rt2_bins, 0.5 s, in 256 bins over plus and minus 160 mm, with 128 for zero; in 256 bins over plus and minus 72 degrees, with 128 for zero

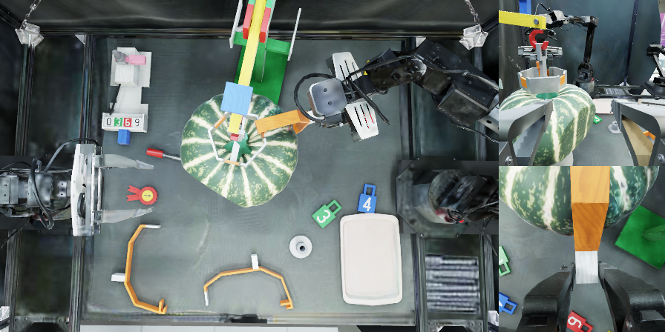R 156 -133 229, -14 49 -86, 95 31 2, 21. L 10 172 295, 2 -100 1, -100 -2 2, 63. Camera 0 -2 853, 9 0 -100, 1 -100 0

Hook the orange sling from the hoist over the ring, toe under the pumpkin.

0 128 127 119 128 128 128 214 128 128 128 128 128 128 0
